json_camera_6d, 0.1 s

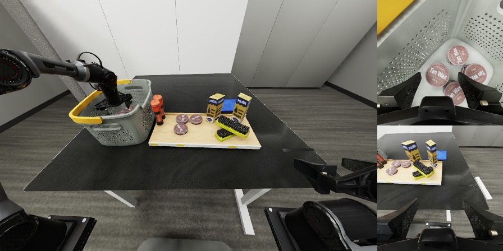R 311 86 250, 0 -7 100, 100 -3 0, 106. L -383 -86 597, -31 44 84, 73 -46 51, 89. Camera 439, -1 -73 -68
{"right": {"position": [0.311, 0.086, 0.250], "rotation": [-0.025, -0.997, -0.073, 1.000, -0.025, -0.002], "gripper": 0.106}, "left": {"position": [-0.383, -0.086, 0.597], "rotation": [-0.611, -0.772, 0.176, 0.729, -0.461, 0.505], "gripper": 0.089}}

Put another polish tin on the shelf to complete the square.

{"right": {"position": [0.311, 0.086, 0.250], "rotation": [-0.026, -0.997, -0.074, 1.000, -0.026, -0.003], "gripper": 0.106}, "left": {"position": [-0.386, -0.084, 0.597], "rotation": [-0.615, -0.769, 0.173, 0.726, -0.466, 0.505], "gripper": 0.091}}
